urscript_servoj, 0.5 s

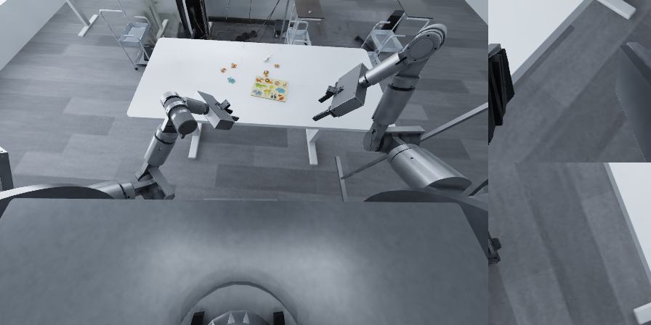R joints 147 -61 -94 -100 55 135 -23, 521 -316 260, 17 39 -91, 92 -39 0, 96. L joints 56 100 -55 -97 -7 92 -4, 538 40 189, 42 -57 -71, -80 -60 0, 40. Torso joints 44. Base. Head 0 68. Camera 63 0 765, 39 -2 -92, 1 -100 2
servoj([2.5715, -1.0712, -1.6446, -1.7506, 0.9516, 2.3635, -0.4088]) # right
rq_move(0) # right
servoj([0.9697, 1.7495, -0.9619, -1.6997, -0.1180, 1.6012, -0.0617]) # left
rq_move(148) # left
set_torso([0.044])
set_base([0.000, 0.000, 0.0000])
set_head([0.0001, 1.1836])

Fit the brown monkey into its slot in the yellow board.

set_base([0.025, -0.003, 0.0105])
